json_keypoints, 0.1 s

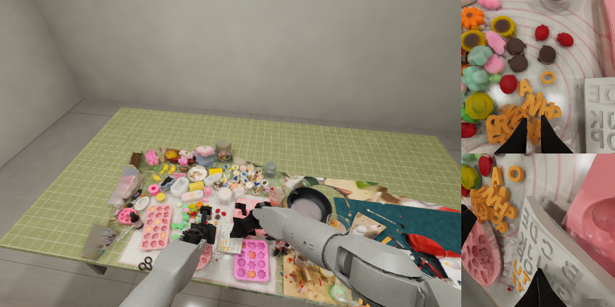R 604 50 37, 0 59 -81, 17 -80 -58, 0. L 627 149 46, 61 -16 -77, -21 -98 4, 12. Base. Camera 155 59 953, 72 -1 -70, -1 -100 0
{"right": {"points": [603.7, -20.7, 134.7, 602.3, 57.6, 43.2, 605.8, 41.6, 31.7]}, "left": {"points": [553.6, 168.9, 138.6, 624.0, 133.7, 46.5, 630.7, 165.2, 45.3]}, "base": [0.0, 0.0, 0.000]}

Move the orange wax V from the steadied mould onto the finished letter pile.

{"right": {"points": [603.8, -20.6, 134.8, 602.3, 57.6, 43.2, 605.8, 41.6, 31.7]}, "left": {"points": [555.9, 171.2, 133.1, 626.2, 138.3, 40.4, 632.2, 167.1, 39.4]}, "base": [0.0, 0.1, 0.000]}
